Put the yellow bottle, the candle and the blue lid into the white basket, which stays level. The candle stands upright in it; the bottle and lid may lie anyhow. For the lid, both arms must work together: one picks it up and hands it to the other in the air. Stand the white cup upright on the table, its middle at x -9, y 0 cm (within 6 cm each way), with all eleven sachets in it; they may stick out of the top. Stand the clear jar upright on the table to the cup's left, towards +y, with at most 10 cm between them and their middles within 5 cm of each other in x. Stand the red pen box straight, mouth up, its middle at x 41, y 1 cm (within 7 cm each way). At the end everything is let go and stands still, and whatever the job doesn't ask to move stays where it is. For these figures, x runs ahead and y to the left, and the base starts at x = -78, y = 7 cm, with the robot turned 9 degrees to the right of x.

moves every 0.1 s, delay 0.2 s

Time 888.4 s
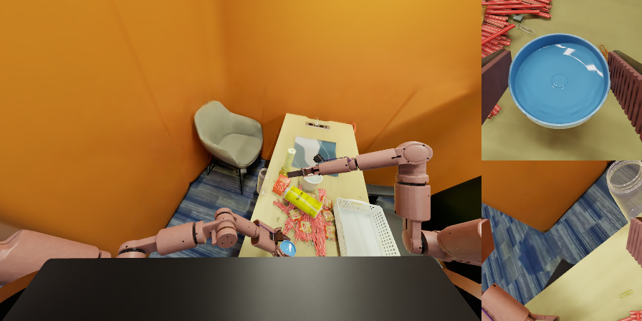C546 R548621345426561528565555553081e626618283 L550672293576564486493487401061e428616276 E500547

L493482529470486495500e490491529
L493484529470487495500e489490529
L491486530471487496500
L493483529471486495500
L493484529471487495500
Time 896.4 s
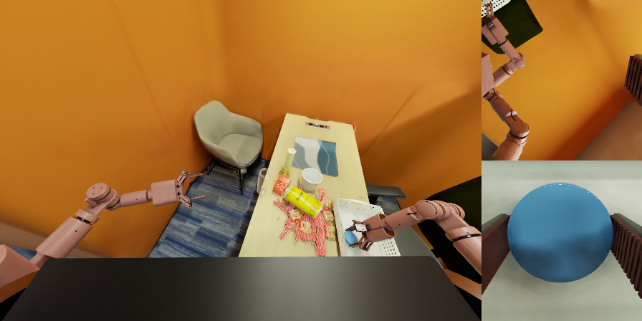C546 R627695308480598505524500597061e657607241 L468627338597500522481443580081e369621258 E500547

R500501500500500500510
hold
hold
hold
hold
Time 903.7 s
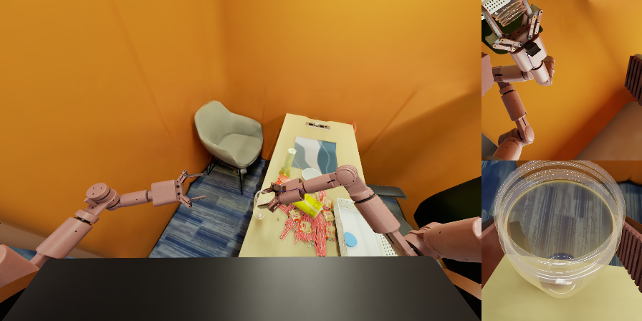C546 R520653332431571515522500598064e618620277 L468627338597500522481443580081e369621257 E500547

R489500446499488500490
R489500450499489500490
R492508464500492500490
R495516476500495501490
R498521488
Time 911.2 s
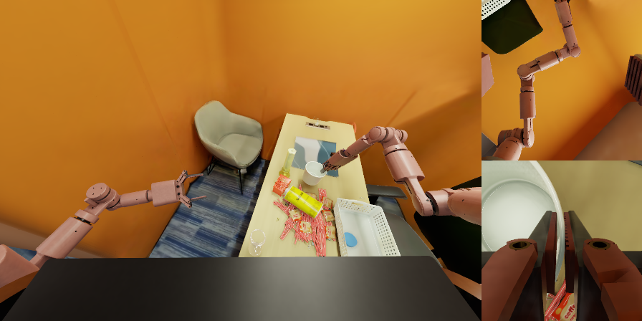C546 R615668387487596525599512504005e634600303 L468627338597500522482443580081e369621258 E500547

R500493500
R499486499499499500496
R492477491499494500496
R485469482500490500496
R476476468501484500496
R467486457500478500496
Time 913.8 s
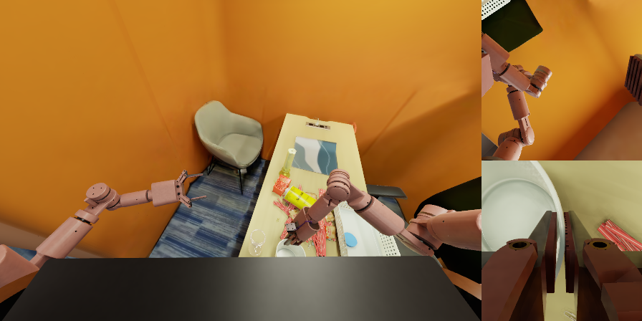C546 R548677299474596488501513599005e624616283 L468627338597500522481443580081e369621258 E500547

R500506499499500500526
R501501499499500500526
R500500500500500500519
hold
hold
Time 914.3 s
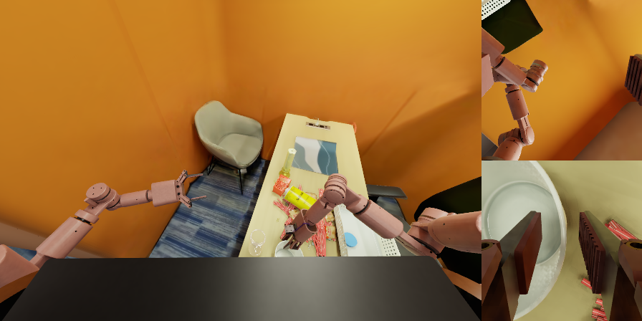C546 R548682299474596487501514599027e625617281 L468627338597500522481443580081e369621258 E500547

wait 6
R501493501
R502486501
R503472506
R505459510501501499500
R505464527503507495500
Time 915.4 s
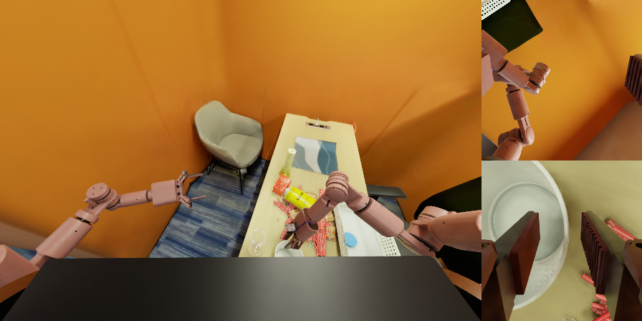C546 R548677299474596487501514599028e624616284 L468627338597500522482443580081e369621258 E500547

R505472541505512491500
R505477552506516489500
R506480560506518488500
R506487563506518487500
R506494564506518487500
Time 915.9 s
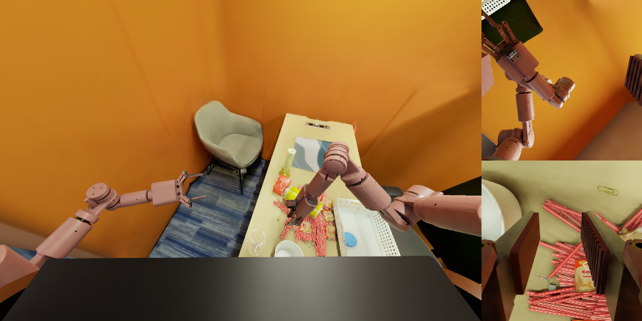C546 R552661319488599498523505597028e613608299 L468627338597500522482443580081e369621258 E500547

R507503562506518487506
R507511562506519486506
R505516552505517488510
R504518543505514490507
R503513529503509493507
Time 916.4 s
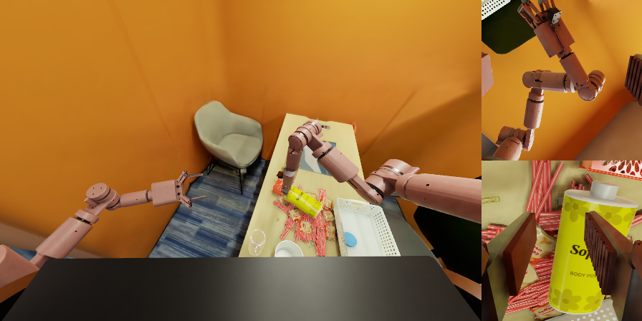C546 R557662354516598509555484582034e595595311 L468627338597500522481443580081e369621257 E500547

R500508515501505496500
R500504507500503498500
hold
hold
hold
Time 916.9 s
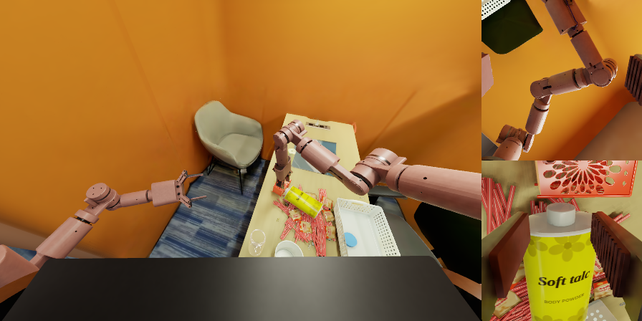C546 R558667366527596510563475573041e583588314 L468627338597500522481443580081e369621257 E500547

hold
R502506501
R504512501
R509524501500501499500
R512535502
R512535501
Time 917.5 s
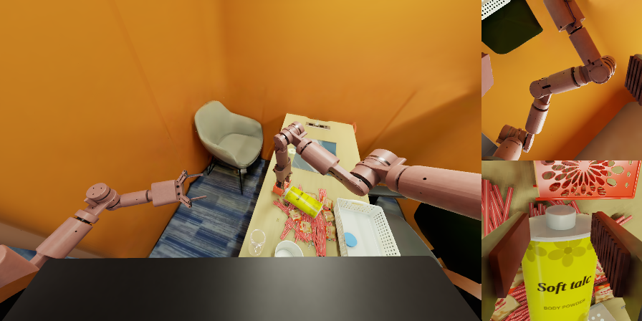C546 R560671366527596510563474573041e583588313 L468627338597500522481443580081e369621257 E500547

R511532501
R508523500499501500460
R505514499499501500460
R502507499500500500470
R500502499500500500470
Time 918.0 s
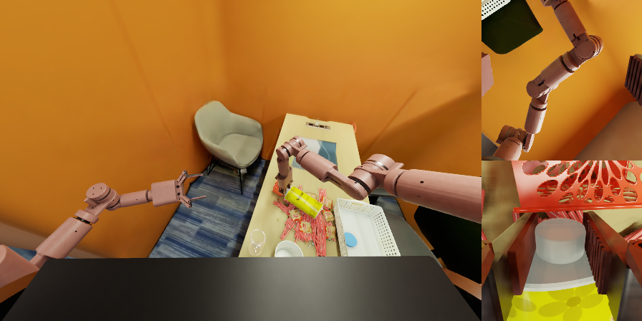C546 R565687367528596509564474572030e583590312 L468627338597500522482443580081e369621257 E500547

R501501500500500499470
hold
hold
hold
R500496499
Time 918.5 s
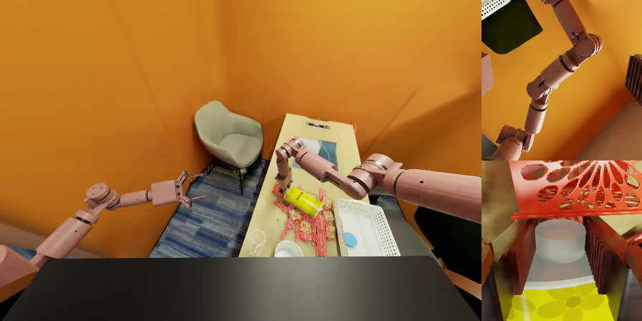C546 R565688367528595510564474572030e582590312 L468627338597500522482443580081e369621257 E500547

R500490499
R500482500
R500474501
R501480502
R501487502
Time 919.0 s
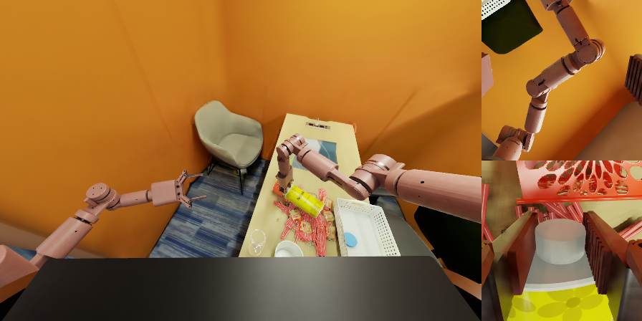C546 R565682366528596509564474572030e584591312 L468627338597500522482443580081e369621257 E500547

R500494500
hold
hold
hold
hold
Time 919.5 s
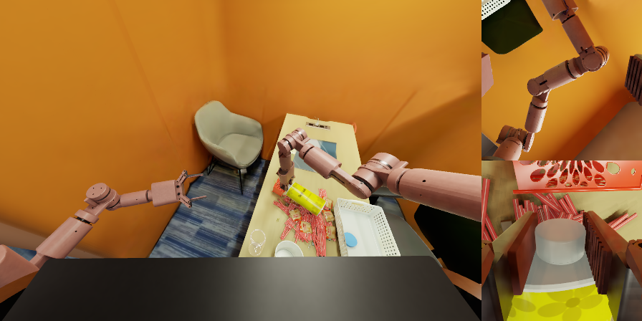C546 R565677367528596509564474572030e586591313 L468627338597500522482443580081e369621257 E500547

R501494500
R501488500
R505475499500502500490
R509463497500503500490
R523462492500508500490
R536464486500513500490
R547478481500516500490
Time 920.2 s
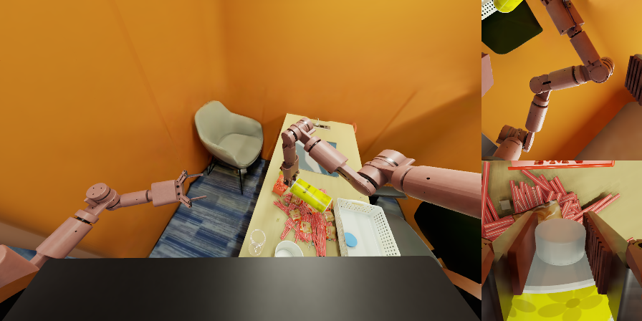C546 R569664365529595507567474569030e592590314 L468627338597500522481443580081e369621257 E500547

R553491478500519500490
R555498477499520500490
R555500476499520500490
R556501475499520499490
R556501476498520499490
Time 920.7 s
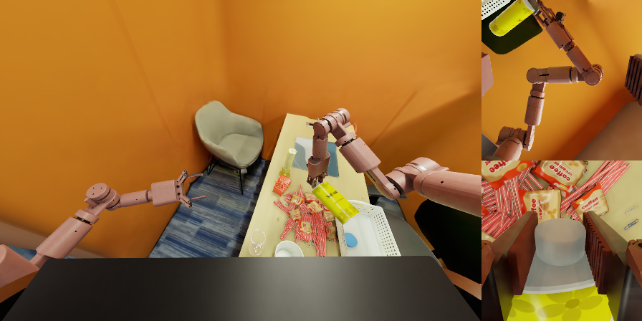C546 R595655353529596496587475542030e613594313 L468627338597500522482443580081e369621257 E500547

R556501476498520500490
R556501475499520500490
R556501475499520499490
R556501475499520499490
R554502475499520499490
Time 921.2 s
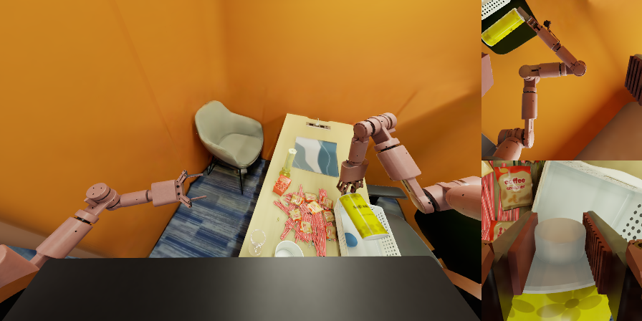C546 R625655340525595483597476506030e635598303 L468627338597500522482443580081e369621258 E500547

R553504475499520499490
R541516481500515499490e529498475
R530527486502510499490e520503475
R516541492504505499490
R505554496505502498490
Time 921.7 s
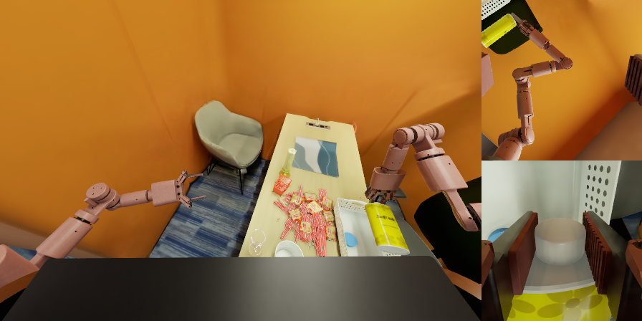C546 R651660329519595476593475474030e651598291 L468627338597500522482443580081e369621258 E500547

R500553497504501498490
R499549496503500499490
R499537497502498500490
R499526497500497500490
R500518499500497500490
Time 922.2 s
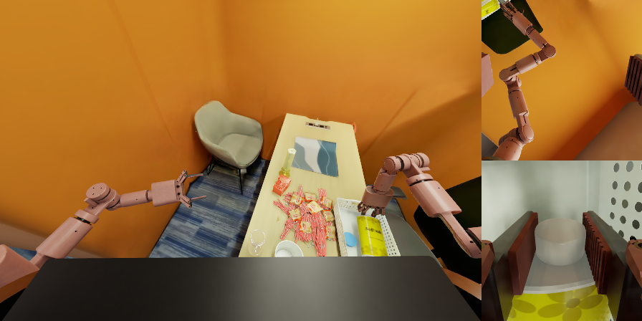C546 R653686327521596483592475470030e650607279 L468627338597500522482443580081e369621257 E500547

R499514499
R500507500500500500514
R500502500500500500513
R500501500500500500510
hold
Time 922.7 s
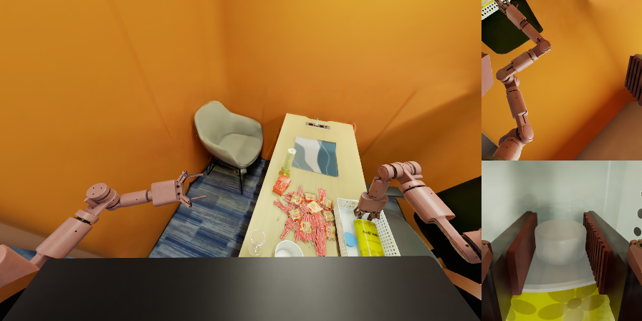C546 R654693327522596484593475473035e648609277 L468627338597500522482443580081e369621257 E500547

hold
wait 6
R499493502
R497487504
R497471506
R497456506
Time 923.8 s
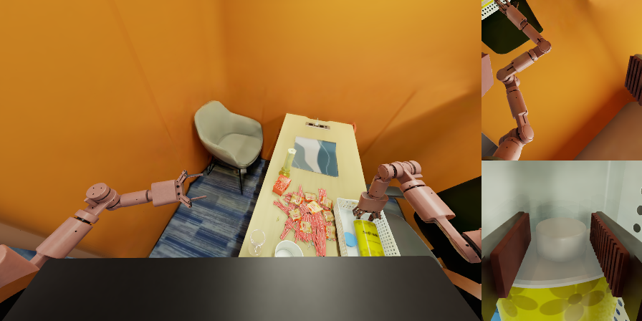C546 R653692327522596484593475473041e648608278 L468627338597500522482443580081e369621257 E500547

R494449507502497500500
R491446505503495501500
R478459508505488504508
R465473512508481506508
R459485511509478507512
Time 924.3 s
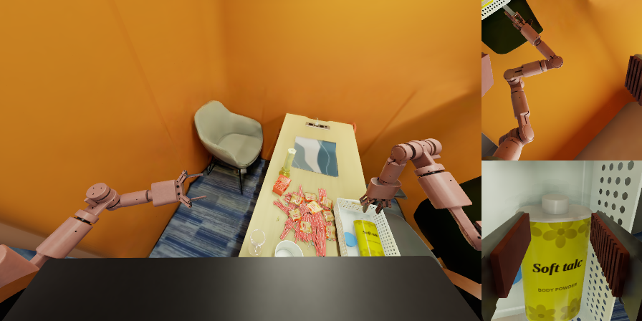C546 R648667330520597488595478479042e653603282 L468627338597500522482443580081e369621257 E500547

R457493511509477508508
R456495511508478508511
R456495511509478507507
R456495511509477508511
R456495510508477508508
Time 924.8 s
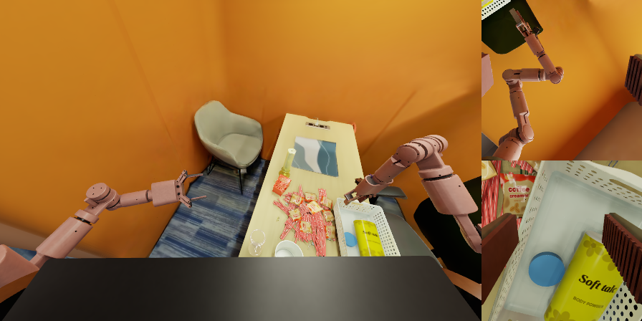C546 R625660337506599510598492518058e653604281 L468627338597500522482443580081e369621257 E500547

R456494511509478508511
R456495510509478508508
R457495509508479507511
R458495509508479507507
R470496507506485505507
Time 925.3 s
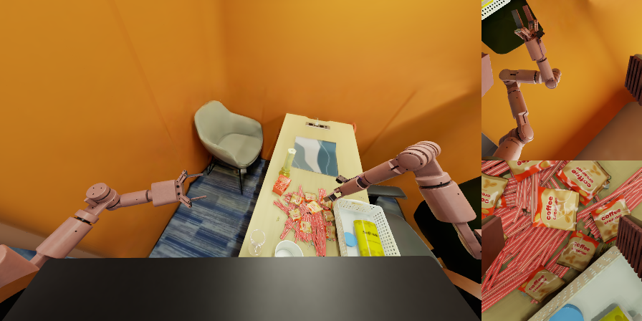C546 R600657343482595525581500558073e651606278 L468627338597500522482443580081e369621257 E500547

R482498504503491503500
R491499502501496502500
hold
hold
hold
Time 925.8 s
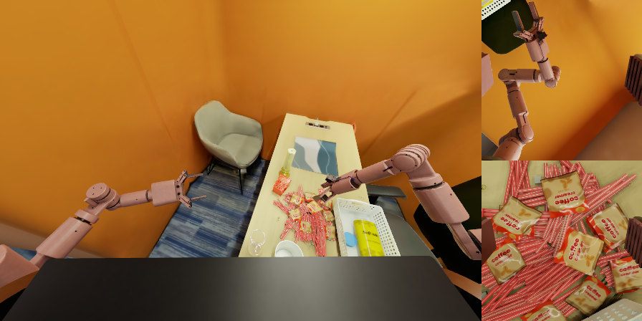C546 R588655345470592527568500574080e650607278 L468627338597500522482443580081e369621257 E500547

R495503503501498502500
R491506505503496503500
R480514509505493507500
R470520514507489510500
R468522514507489511496
R468521514506490511500
